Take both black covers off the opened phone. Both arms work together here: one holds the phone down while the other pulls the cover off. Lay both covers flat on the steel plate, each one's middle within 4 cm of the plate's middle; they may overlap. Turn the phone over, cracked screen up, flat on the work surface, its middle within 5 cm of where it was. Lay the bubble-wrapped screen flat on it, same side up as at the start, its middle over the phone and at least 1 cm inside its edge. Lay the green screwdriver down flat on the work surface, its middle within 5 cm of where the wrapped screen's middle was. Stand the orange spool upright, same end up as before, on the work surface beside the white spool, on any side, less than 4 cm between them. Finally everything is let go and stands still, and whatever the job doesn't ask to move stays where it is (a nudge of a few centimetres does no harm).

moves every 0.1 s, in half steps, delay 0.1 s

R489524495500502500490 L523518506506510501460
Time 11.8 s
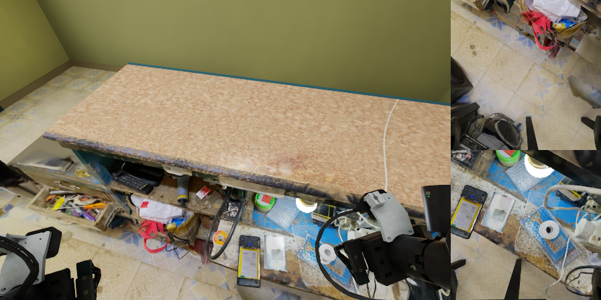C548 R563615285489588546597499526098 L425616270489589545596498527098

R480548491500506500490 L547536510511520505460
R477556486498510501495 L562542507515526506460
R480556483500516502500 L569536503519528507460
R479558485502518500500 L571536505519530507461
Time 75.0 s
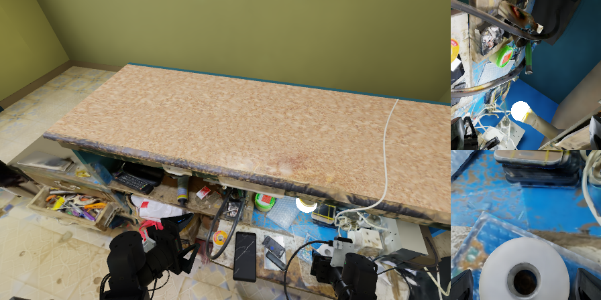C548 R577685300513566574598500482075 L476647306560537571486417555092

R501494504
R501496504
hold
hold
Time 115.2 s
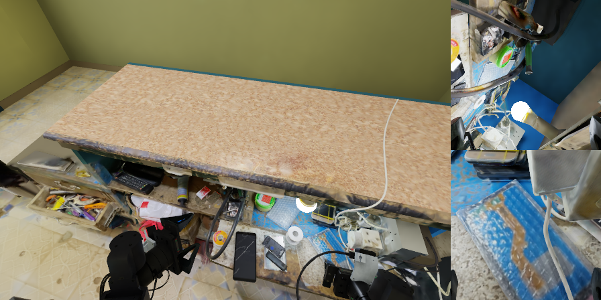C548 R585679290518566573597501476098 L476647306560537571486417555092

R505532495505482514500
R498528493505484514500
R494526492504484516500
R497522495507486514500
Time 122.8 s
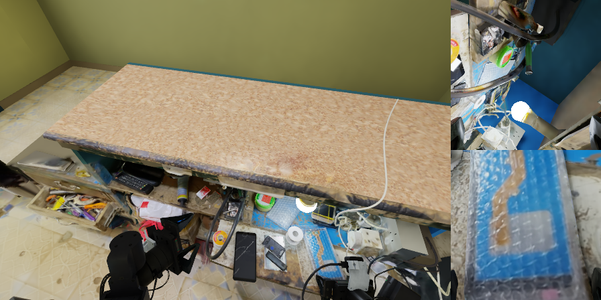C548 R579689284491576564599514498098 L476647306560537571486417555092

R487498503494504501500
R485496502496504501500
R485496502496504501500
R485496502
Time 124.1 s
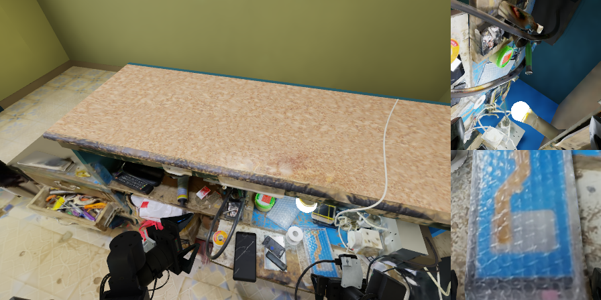C548 R575689284492579560599513495098 L476647306560537571486417555092

hold
hold
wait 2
R503490513502498499500
R506480526505496497500
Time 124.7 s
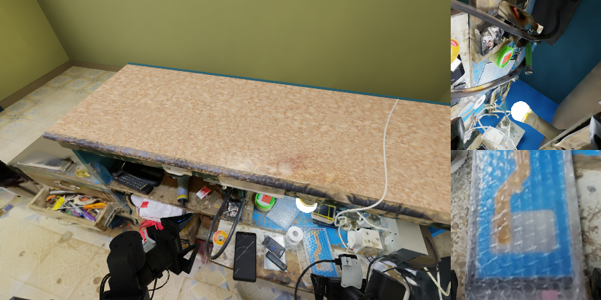C548 R575689284492579560599514494098 L476647306560537571486417555092

R508478535505496495500
R511476540505496495500
R515478541506498493500
R517478539508498492500
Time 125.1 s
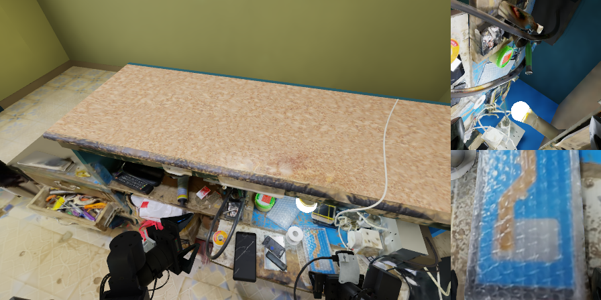C548 R574689287490580560599514498098 L476647306560537571486417555092

R516482535506500491500
R515484532505500489500
R511492523505502489500
R511496515505504487500
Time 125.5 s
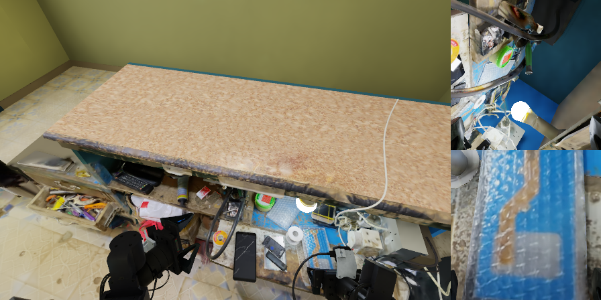C548 R573690289490580560599513500098 L476647306560537571486417555092

R510500509503504488500
R511502507504504484500
R511502505504504483500
R510506500502504484500
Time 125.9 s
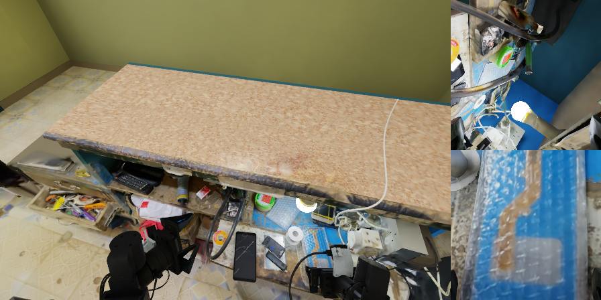C548 R573690290493579560600508501098 L476647306560537571486417555092

R511510499497506487500
R511514499495506488500
R511514499496506491500
R511510499498506493500
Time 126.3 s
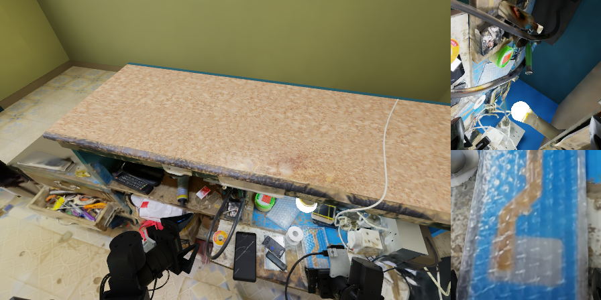C548 R573691291498579561600502501098 L476647306560537571486417555092

R509508496497504495500
R510508494497504497500
R509508496497504497500
R509508496497504497500
R510508494497504497500
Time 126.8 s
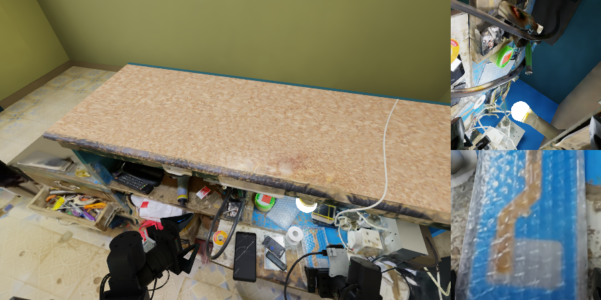C548 R573691291499579561600501501098 L476647306560537571486417555092

R508508494
R505508495
R503506495
R503506495
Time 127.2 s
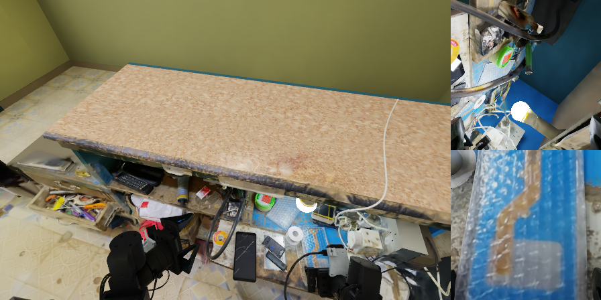C548 R573691291499579561600501500098 L476647306560537571486417555092

R503506495
R503506495
R503506495
R503506495
R503506495
R503506495
R503506495
R506498499502508499494
R507490504507516498494
R510482509509518498488
R513474515509518496494
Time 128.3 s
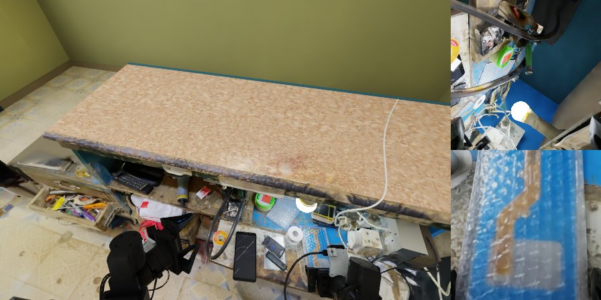C548 R573691291501579562600501497096 L476647306560537571486417555092

R514462520509512496494
R514452520511508497494
R514444520511506497504
R509440521513502497500
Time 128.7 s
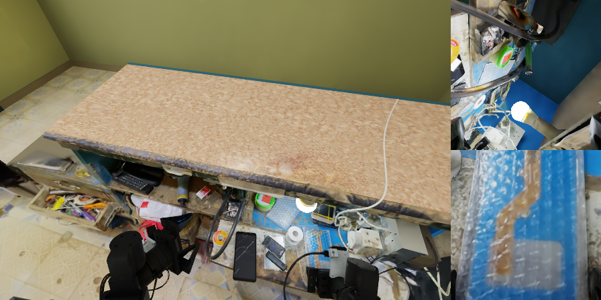C548 R574691289505581559600501492096 L476647306560537571486417555092

R506430524516502496500
R504422526517500496500
R504416526519500497500
R502410527521500497500
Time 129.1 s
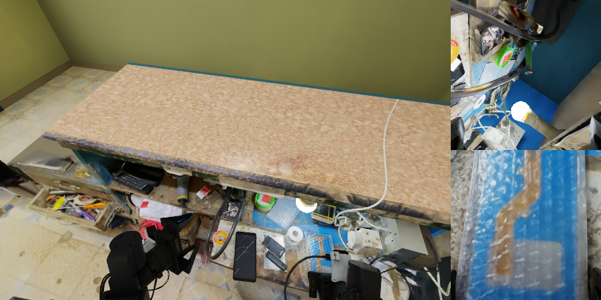C548 R573690285505584554599501490096 L476647306560537571486417555092

R501414529521498497500
R499422529522498495500
R499428529520498495500
R498432524517498496500
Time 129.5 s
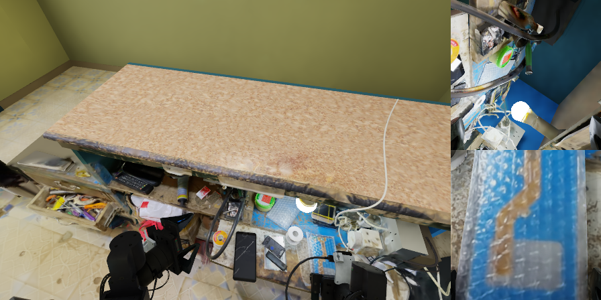C548 R573686283505584554599501489096 L476647306560537571486417555092

R500430527519498497500
R499430529521498497500
R501434531521496497500
R502436535521496497500
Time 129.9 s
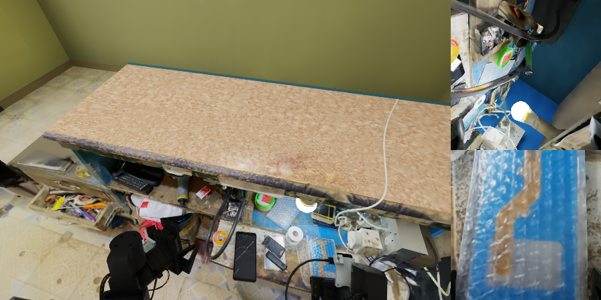C548 R572684280505586551599501489096 L476647306560537571486417555092

R501438537523496497500
R501440537523496497500
R502442535521496497500
R502442535521496497500
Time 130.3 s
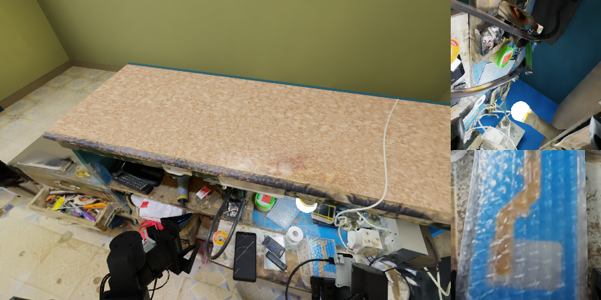C548 R572683281505585552599501489096 L476647306560537571486417555092

R503452530519498497500
R500470518511498497500
R498486510506498499500
R498492508
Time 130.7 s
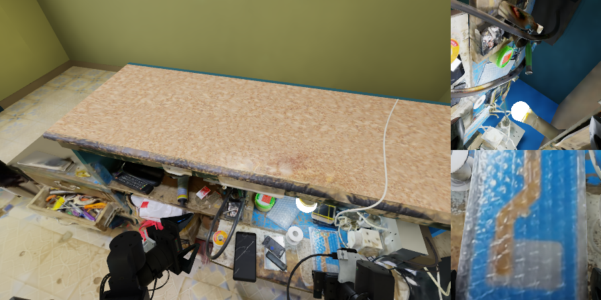C548 R573678284506581558599500489096 L476647306560537571486417555092

R501496504
hold
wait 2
R483492502504498501500
R470486503508498500500
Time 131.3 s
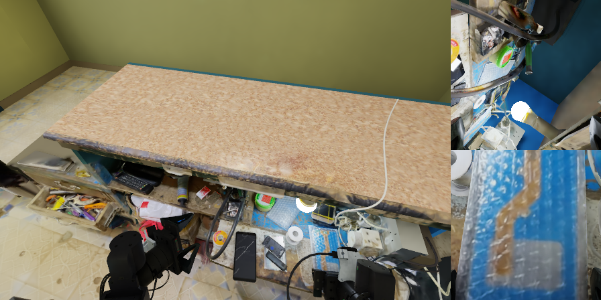C548 R572677285506580559600500490096 L476647306560537571486417555092

R463488501506502499500
R468498494500510500500
R476510490494514501500
R480516489490518500500
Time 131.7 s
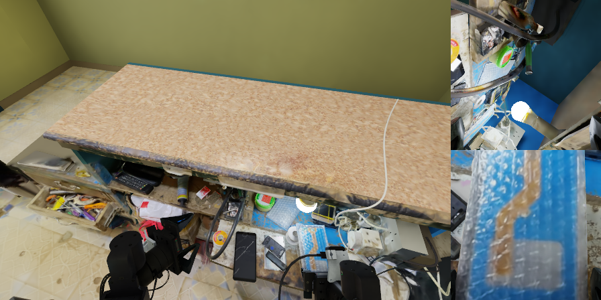C548 R563675285500578563600501499096 L476647306560537571486417555092

R478514490490518498500
R475512492495518497500
R477506494499518498500
R476502496500520498500
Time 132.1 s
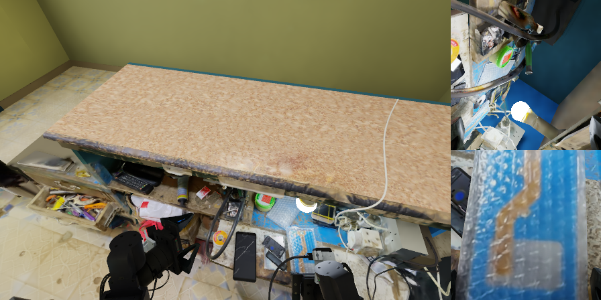C548 R556676284499581559600502500096 L476647306560537571486417555092

R473500500501518496500
R469500501503518497500
R460500503503518497500
R454498503504518499500
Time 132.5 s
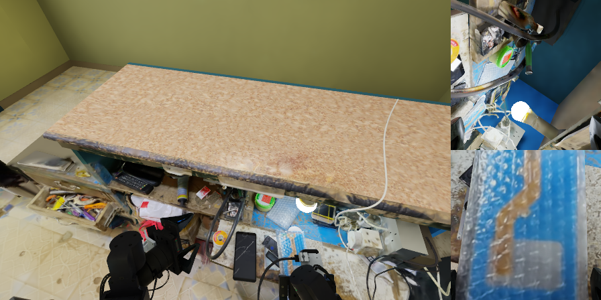C548 R548677283499582557600501500096 L476647306560537571486417555092

R445496505506518499500
R439496506508518500500
R463496509508518500500
R462500511508518500500
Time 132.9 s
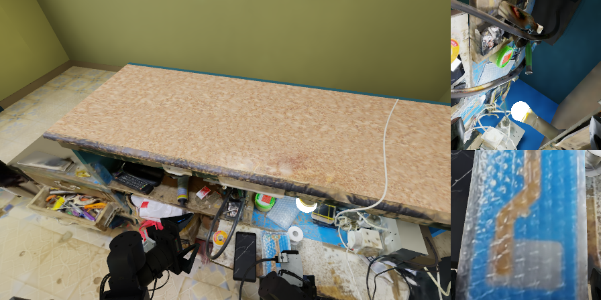C548 R535678282500583555600501500096 L476647306560537571486417555092

R453502513509514498500
R456502512507512498500
R457506516507512498500
R451510523507510498500
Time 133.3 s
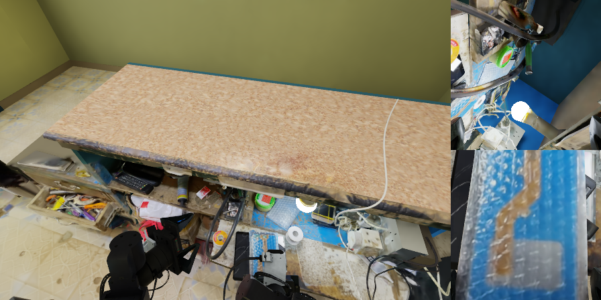C548 R525678283501583555600501497096 L476647306560537571486417555092

R462510520507508496500
R472516520507506496500
R478520521508506494500
R481522520506506493500
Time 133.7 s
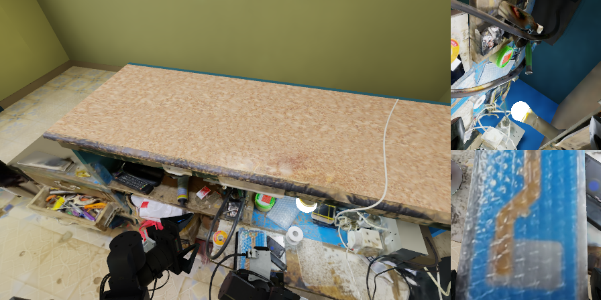C548 R516680286500583556600503496096 L476647306560537571486417555092

R492526515506506493500
R501526513506506493500
R508526510506504491500
R513524507504504491500
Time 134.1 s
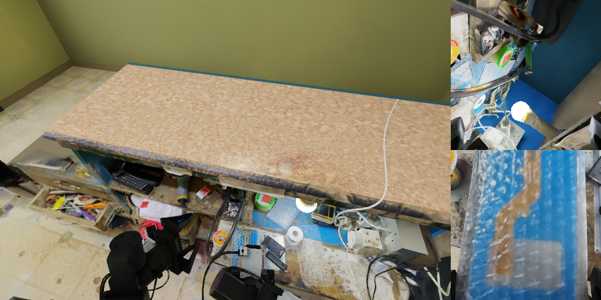C548 R511684288499583556600504495096 L476647306560537571486417555092

R515522506504504491500
R519524505504504491500
R522528503504504491500
R527530500503504488500
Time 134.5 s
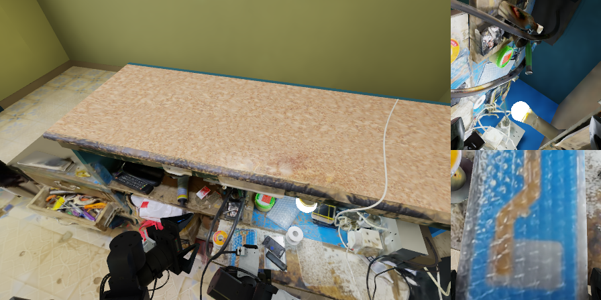C548 R510686289498582557600505495096 L476647306560537571486417555092

R534530496501504486500
R536528495502504484500
R536524495501504486500
R536524495501504486500
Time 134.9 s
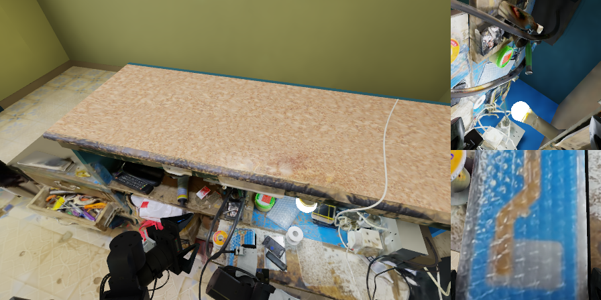C548 R508687290497582557600507495096 L476647306560537571486417555092

R536522495501504486500
R538522495501504486500
R532518496501504488500
R519510498502504492500
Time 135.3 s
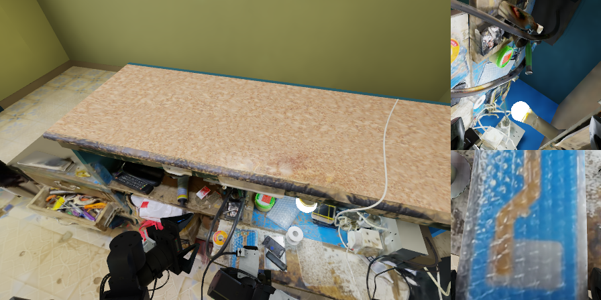C548 R511689289500582558600503495096 L476647306560537571486417555092

R511508497
R509508496
R507506496
R505506495
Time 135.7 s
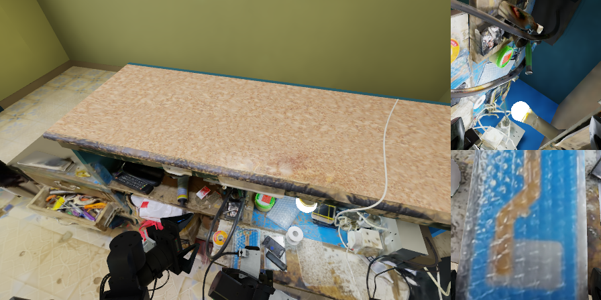C548 R512689290503581559600502493096 L476647306560537571486417555092

R503506495
R503506495
R503506495
R501506496
R501504496
R501504496
R501504496
R499504496
R501504496
R501504496
R501504496
R501504496
R501504496
R500504498
R499504498498498500514
R499502496
hold
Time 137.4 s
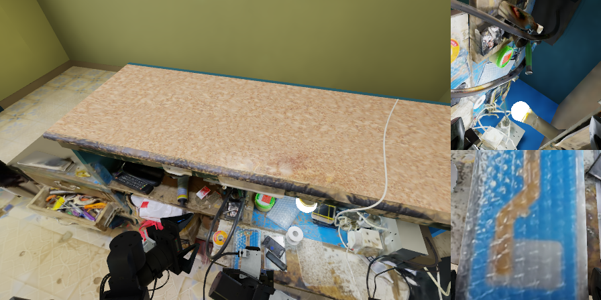C548 R513690289504581558600500493097 L476647306560537571486417555092

R488486507
R478474513506500510500
R471466518507500512500
R464450522509500515500
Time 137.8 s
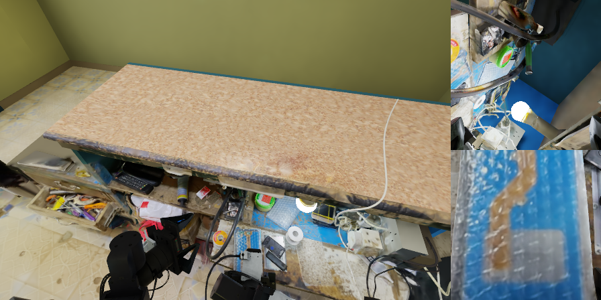C548 R514691288505582557600498493097 L476647306560537571486417555092

R455432526512500519500
R451418531514500520500
R448406537515500522500
R452404536516500520500
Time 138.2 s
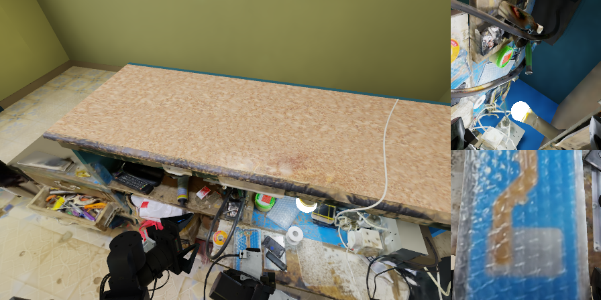C548 R513689288505583555600498494097 L476647306560537571486417555092

R459408531516502518500
R472422530517492514500
R480434532518484513500
R486448534520470509500
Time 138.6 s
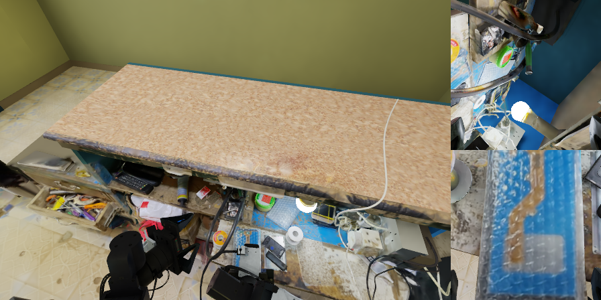C548 R511683289501583556600502495097 L476647306560537571486417555092

R500468533520460503500
R504474534519452498500
R498472534519448497500
R491466535521446497500
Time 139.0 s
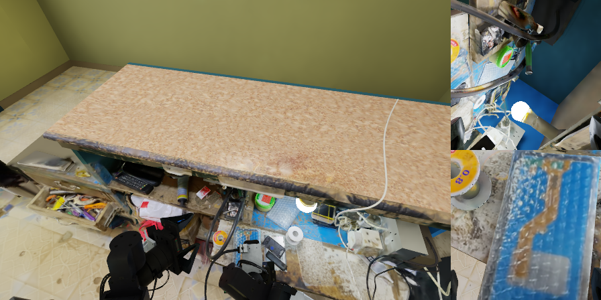C548 R511682292487579560599506513097 L476647306560537571486417555092

R488466532521444497500
R488468532521444499500
R486466532520442501500
R485468529520442501500
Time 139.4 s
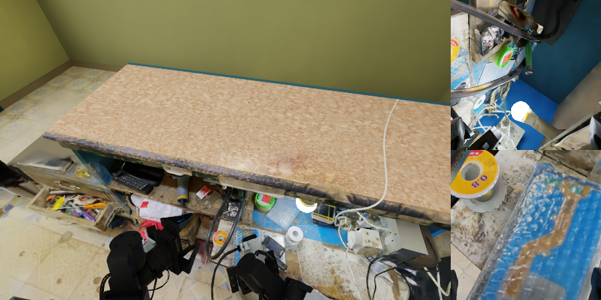C548 R512683295474576559594505534097 L476647306560537571486417555092

R481466528522440503500
R476464531523440506500
R473464533523440506500
R465464535523444506500
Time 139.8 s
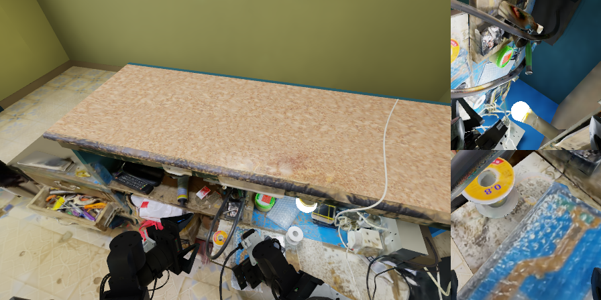C548 R512682300457573554581504559097 L476647306560537571486417555092

R460462536523450508500
R457452541524458510500
R460440546526468513500
R464444545524472512500
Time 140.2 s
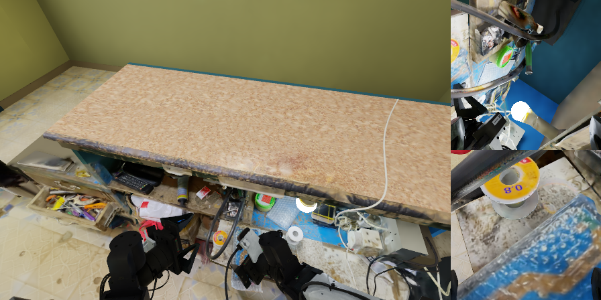C548 R509684301445571544566505575097 L476647306560537571486417555092

R470456540522476512500
R474464537520478511500
R475466535518478511500
R477466536518478509500
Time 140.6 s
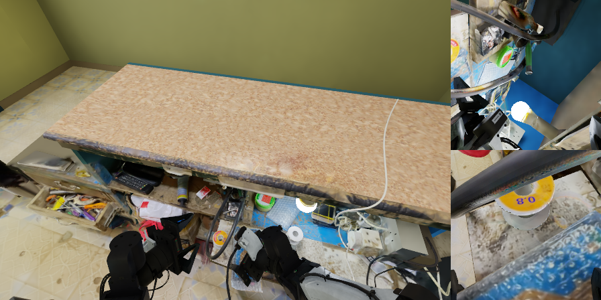C548 R507685302439569539558505581097 L476647306560537571486417555092

R476460537520482509500
R479458536518488509500
R483458535517492506500
R485458535517496506500
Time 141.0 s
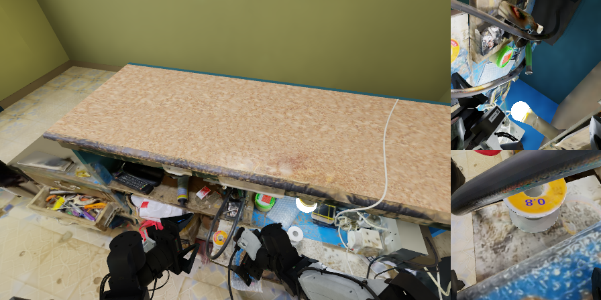C548 R506686302435568534551506586097 L476647306560537571486417555092

R487458538517498506500
R487458538517498506500
R490464533515498506500
R493476521509498504500
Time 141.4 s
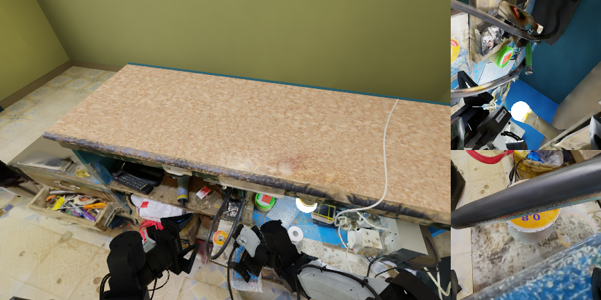C548 R505683304433565536550504587097 L476647306560537571486417555092

R498486510506500501500
R497490503
R500494502
R500494502
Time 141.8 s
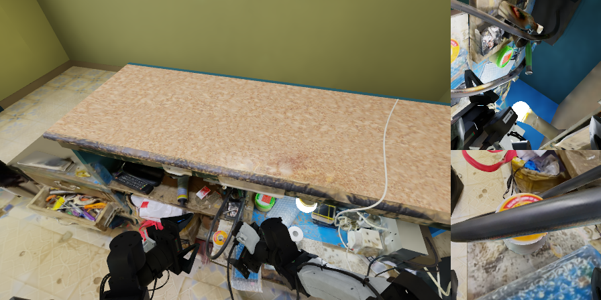C548 R504682306432564537549502587097 L476647306560537571486417555092

R500494502
R500494502
R500496502
R500496502
R500496502
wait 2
R481508510500500500477
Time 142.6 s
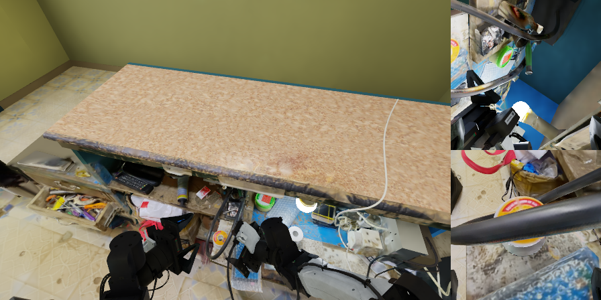C548 R504681306432563538549501587097 L476647306560537571486417555092

R464516520500500500477
R467520517496500499488
R471534507490502498500
R473536508490502498500
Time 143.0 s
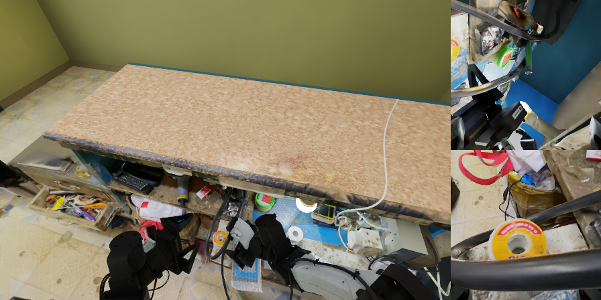C548 R500680310431561540549499587075 L476647306560537571486417555092

R476532506492502498500
R480532505493502496500
R480530505493502496500
R480530505492502498500
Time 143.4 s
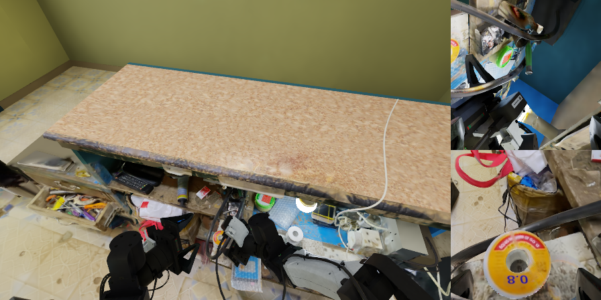C548 R497682312432561539549499587075 L476647306560537571486417555092

R487528501492502498500
R488530499492502498500
R485530501492500498500
R484530500493500496500
